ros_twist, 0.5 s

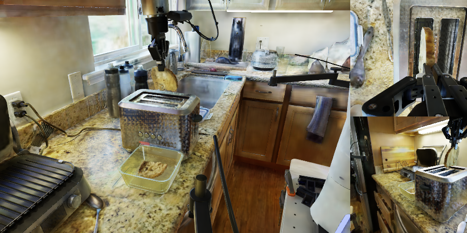R 595 -89 301, -9 -2 -100, -13 99 -1, 8. Camera 180 620 482, 42 -81 -41, -89 -46 0

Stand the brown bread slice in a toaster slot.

twist: {linear: {x: -0.001, y: 0.002, z: -0.110}, angular: {x: 0.01, y: 0.00, z: 0.00}}
gripper: {position: 0.008}
